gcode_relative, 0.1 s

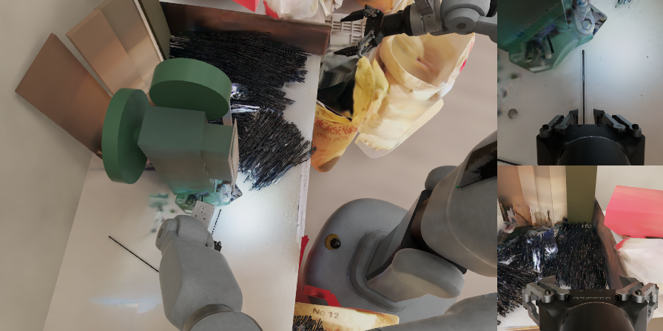R 423 -340 208, 80 21 -57, 26 -97 1, 102. L 468 278 23, 2 -11 -99, -98 -19 0, 25. Camera 312 339 1023, 16 -29 -94, -87 -48 0

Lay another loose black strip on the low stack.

T2 G91 G1 X0.4 Y-0.2 Z0.0 A0.0 B0.0 C0.0 S26.0
